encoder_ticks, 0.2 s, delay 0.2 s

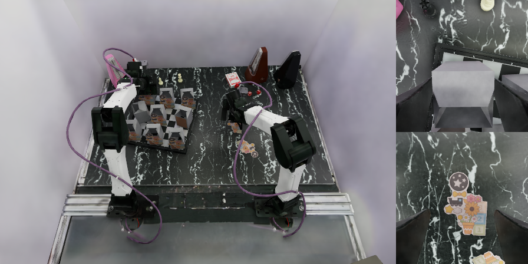R joints 25 108 70 -17 17 28, 417 -151 51, 61 -5 -79, -13 -99 -4, 88. L joints -2 126 102 -25 -1 -1, 560 289 89, 67 0 -75, 0 -100 0, 80. Camera -157 -3 956, 48 3 -88, 0 -100 -3
2335,3282,2843,1853,2243,2364,88,2027,3479,3214,1767,2033,2034,80

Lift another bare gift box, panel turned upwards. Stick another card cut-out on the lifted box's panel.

2335,3282,2843,1853,2243,2364,89,2016,3366,3205,1760,2030,2036,80
